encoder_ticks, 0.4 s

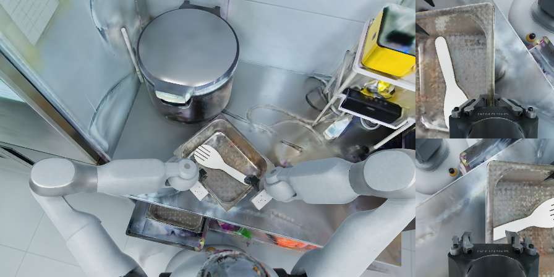R joints -107 -68 47 133 42 -14 -11, 331 -145 681, 20 17 -96, 74 61 27, 63. L joints 149 49 -93 -121 -7 30 50, 371 42 658, 18 -22 -96, -62 74 -28, 12. Camera 65 41 1821, 39 -2 -92, -3 -100 1
828,1276,2585,3559,2525,1890,1920,63,3746,2610,985,671,1966,2394,2616,12

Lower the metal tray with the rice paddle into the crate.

898,1301,2556,3572,2511,1927,1882,64,3733,2609,1000,667,1958,2393,2604,0
